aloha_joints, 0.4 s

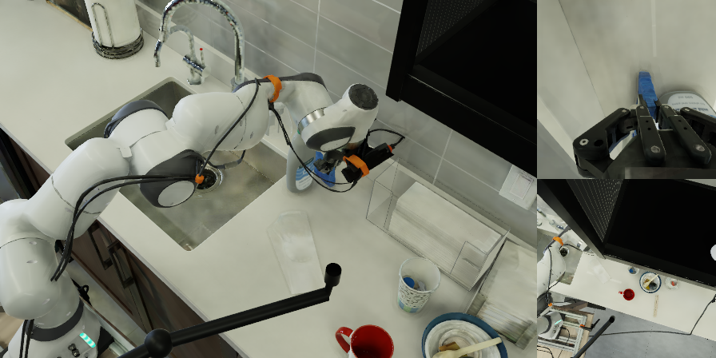R joints -27 46 8 -73 11 120 -103, 722 -218 59, 12 24 -96, -97 24 -6, 9. Camera -153 -737 1203, 49 42 -76, 64 -77 0
[-0.472, 0.801, 0.144, -1.281, 0.199, 2.095, -1.798, 0.10]

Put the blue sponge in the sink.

[-0.468, 0.817, 0.142, -1.257, 0.198, 2.087, -1.794, 0.01]
